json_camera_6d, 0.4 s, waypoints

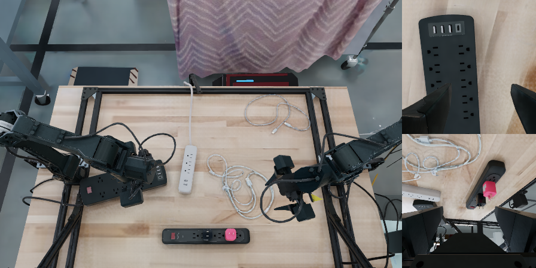R 215 183 876, -62 48 62, 26 87 -41, 71. L -202 142 919, 13 39 91, 22 89 -40, 53. Camera 1047, 0 -42 -91
{"right": {"position": [0.215, 0.183, 0.876], "rotation": [0.738, 0.094, 0.669, 0.260, 0.875, -0.409], "gripper": 0.071}, "left": {"position": [-0.202, 0.142, 0.919], "rotation": [0.966, -0.257, -0.027, 0.224, 0.886, -0.405], "gripper": 0.053}}

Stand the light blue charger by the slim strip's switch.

{"right": {"position": [0.215, 0.183, 0.876], "rotation": [0.737, 0.094, 0.669, 0.259, 0.875, -0.408], "gripper": 0.072}, "left": {"position": [-0.332, 0.063, 0.978], "rotation": [0.947, -0.305, 0.098, 0.319, 0.867, -0.382], "gripper": 0.054}}
